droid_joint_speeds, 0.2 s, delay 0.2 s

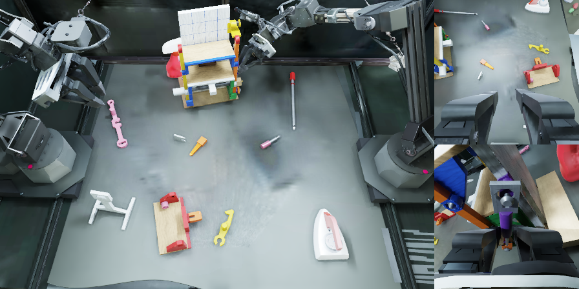R joints -57 36 -5 66 75 -81, 294 -42 103, -48 74 -47, 82 19 -53, 13. L joints -5 -48 30 3 71 -6, -6 247 318, -1 -59 -80, -100 0 1, 21. Camera -428 0 810, 54 2 -84, 2 -100 -1

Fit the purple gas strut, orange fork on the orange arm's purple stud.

[0.01, -0.01, 0.00, -0.01, 0.02, 0.00, 0.62, 0.00, 0.00, 0.00, 0.00, 0.00, 0.00, 0.65]
